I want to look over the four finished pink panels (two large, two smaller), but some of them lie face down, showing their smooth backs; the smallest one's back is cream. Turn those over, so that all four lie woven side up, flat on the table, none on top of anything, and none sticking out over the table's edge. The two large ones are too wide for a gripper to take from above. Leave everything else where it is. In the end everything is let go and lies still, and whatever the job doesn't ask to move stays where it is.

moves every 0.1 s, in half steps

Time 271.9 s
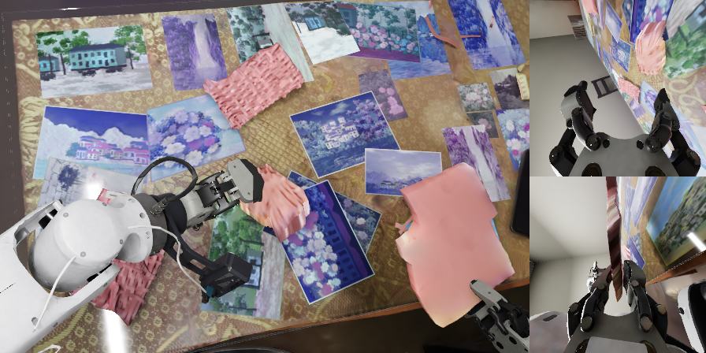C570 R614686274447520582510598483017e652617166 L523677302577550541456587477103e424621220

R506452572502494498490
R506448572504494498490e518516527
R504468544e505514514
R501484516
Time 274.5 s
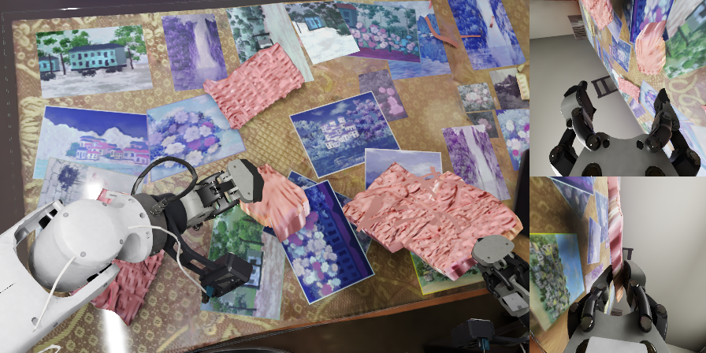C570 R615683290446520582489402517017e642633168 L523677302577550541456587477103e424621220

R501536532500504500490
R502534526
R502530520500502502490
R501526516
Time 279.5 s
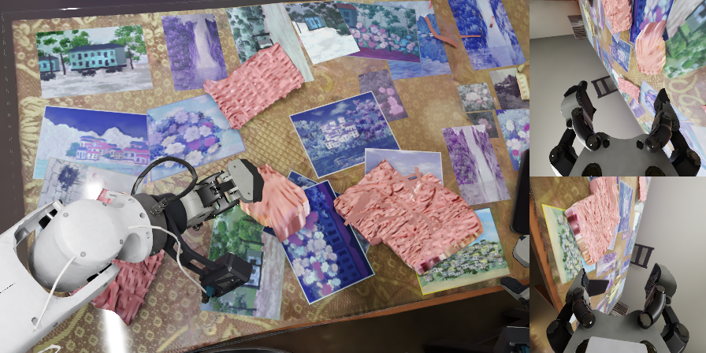C570 R625677283454550574474413542103e651614163 L523677302577550541456587477103e424621220

done
